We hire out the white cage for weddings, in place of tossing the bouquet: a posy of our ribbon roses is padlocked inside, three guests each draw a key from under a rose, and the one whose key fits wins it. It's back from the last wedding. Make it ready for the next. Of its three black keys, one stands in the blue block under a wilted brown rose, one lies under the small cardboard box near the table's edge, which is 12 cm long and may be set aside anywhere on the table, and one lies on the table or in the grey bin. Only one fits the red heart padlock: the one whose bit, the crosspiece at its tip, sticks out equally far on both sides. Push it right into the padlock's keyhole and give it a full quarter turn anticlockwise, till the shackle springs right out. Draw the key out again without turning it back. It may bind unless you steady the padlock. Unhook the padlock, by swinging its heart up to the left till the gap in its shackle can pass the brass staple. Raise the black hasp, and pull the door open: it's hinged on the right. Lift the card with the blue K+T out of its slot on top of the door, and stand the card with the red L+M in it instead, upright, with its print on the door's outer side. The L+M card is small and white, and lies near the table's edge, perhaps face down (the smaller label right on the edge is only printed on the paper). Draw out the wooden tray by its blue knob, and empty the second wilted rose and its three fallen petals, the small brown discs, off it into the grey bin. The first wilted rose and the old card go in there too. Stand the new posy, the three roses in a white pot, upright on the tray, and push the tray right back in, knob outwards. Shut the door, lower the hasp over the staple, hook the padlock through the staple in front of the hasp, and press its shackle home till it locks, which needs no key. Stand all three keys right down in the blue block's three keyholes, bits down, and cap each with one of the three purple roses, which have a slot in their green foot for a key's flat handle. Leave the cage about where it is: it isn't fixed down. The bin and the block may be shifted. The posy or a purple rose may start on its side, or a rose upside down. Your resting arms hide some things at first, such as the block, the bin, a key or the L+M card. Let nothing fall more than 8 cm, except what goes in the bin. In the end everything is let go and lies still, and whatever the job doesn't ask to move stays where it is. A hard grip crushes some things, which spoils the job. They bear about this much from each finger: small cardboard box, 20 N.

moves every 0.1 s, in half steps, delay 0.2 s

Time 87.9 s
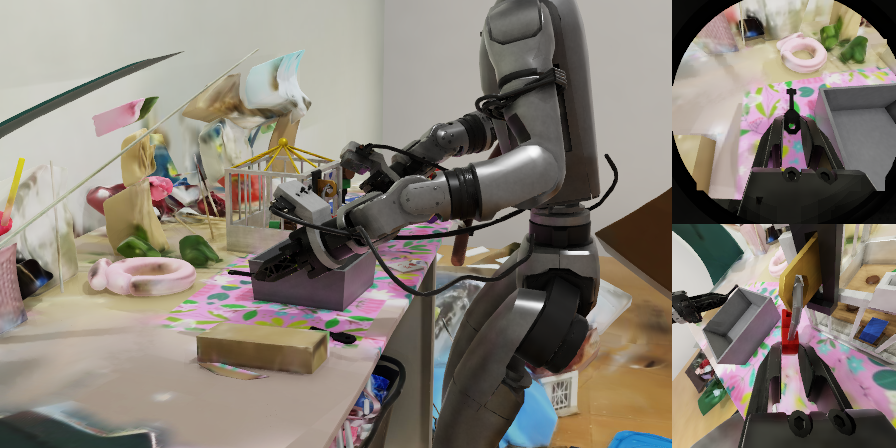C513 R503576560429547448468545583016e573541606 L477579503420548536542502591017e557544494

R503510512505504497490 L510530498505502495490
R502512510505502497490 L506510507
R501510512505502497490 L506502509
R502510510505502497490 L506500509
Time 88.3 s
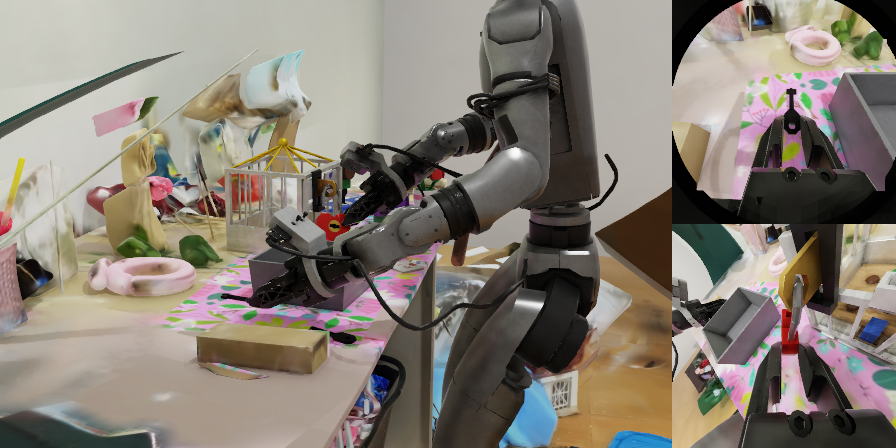C513 R503576560429547448468545583016e573541606 L476585500419546536540498592017e553545496

R500510510505502497490 L504500507
R501510512505502497490 L504500507
R503510512505504497490 L506500507
R502510510505504497490 L504500507
R500510510505504497490 L504500507
R500510510505502497490 L504500507
R500510510503502497490 L504500507
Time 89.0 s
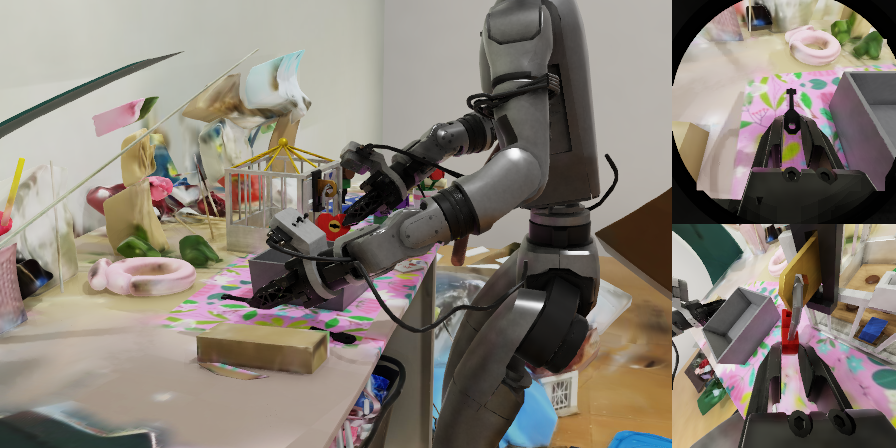C513 R503576560429547448469545584016e573541606 L476585500419546536540498592017e553545496

R500510510503502497490 L504498509
R500510510503502497490 L504498509
R501510512505504497490 L505508511
R501510512505504497490 L507518511
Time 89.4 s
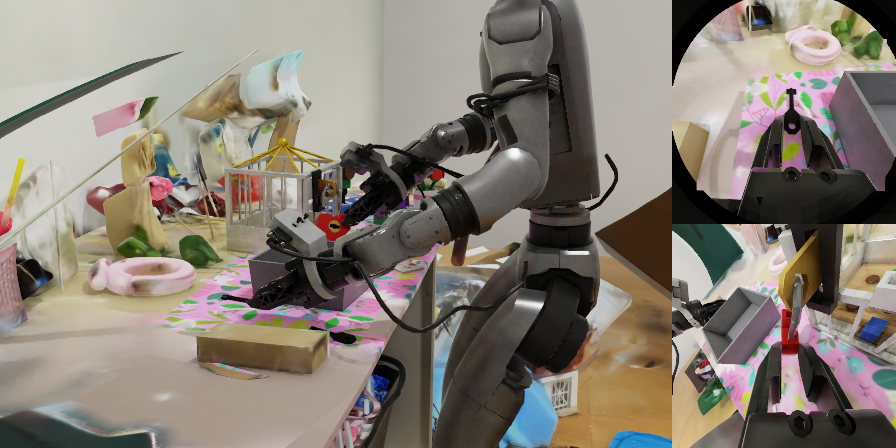C513 R503576560429547448468545583016e573541606 L476585500419546536540498592017e553545496

R500510510505504497490 L507522511
R500510510505502497490 L507520511
R500510510505502497490 L507518511
R503510512505502497490 L507516511
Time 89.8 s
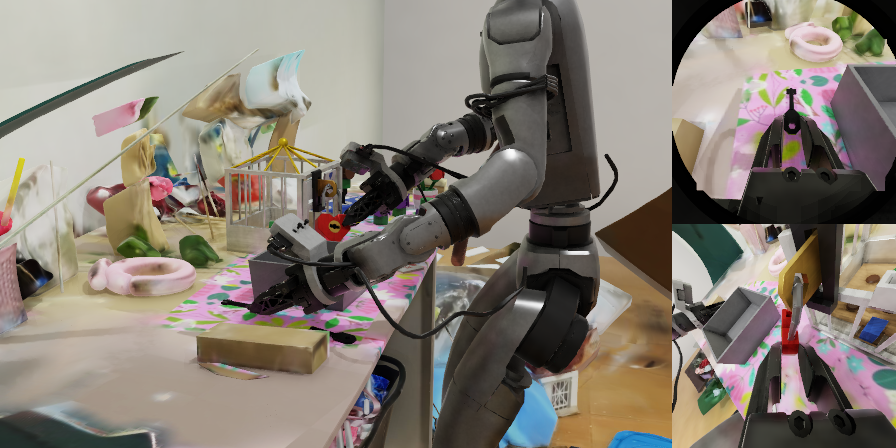C513 R503576560429547448468545583016e573541606 L476587500419546536540498592017e552545496

R503510512505504497490 L507510511502504498514
R500508510503504497490 L506504509502504498513
R500510510503502497490 L504502509502504498511
R500510510505502497490 L506502509
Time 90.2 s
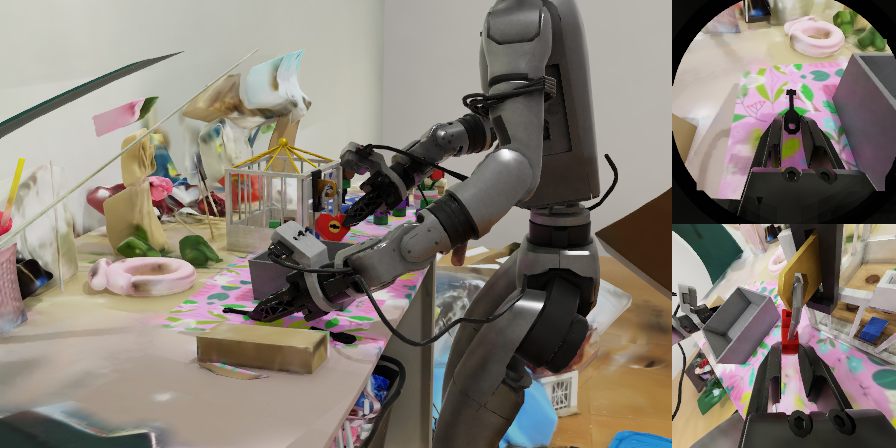C513 R503576560429547448469545584016e573541606 L476589501419546536540498592023e551545497

R501510512505502497490 L506502507
R503510512505504497490 L506502509
R502508510503504497490 L506504507
R500508510503504497490 L506504507
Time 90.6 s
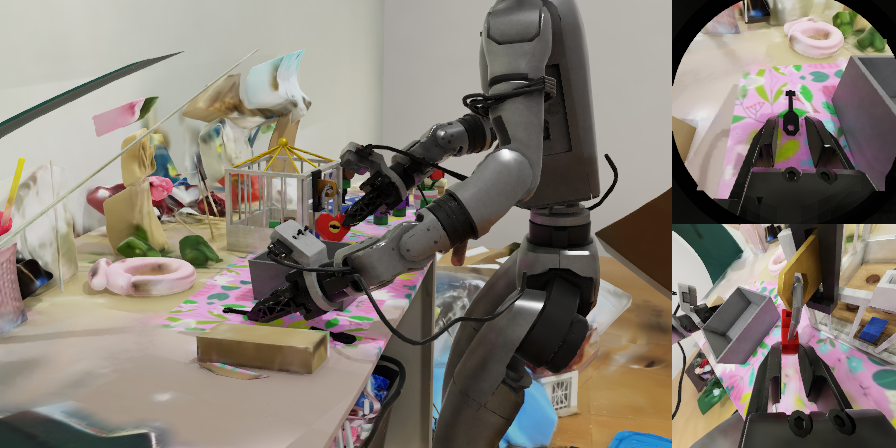C513 R503576560429547448468545583016e573541606 L476589501419546536540498592029e551545497

R500510510505502497490 L506502507
R500510510505502497490 L506500509
R500510510505502497490 L506500509
R500510510503504497490 L506502507
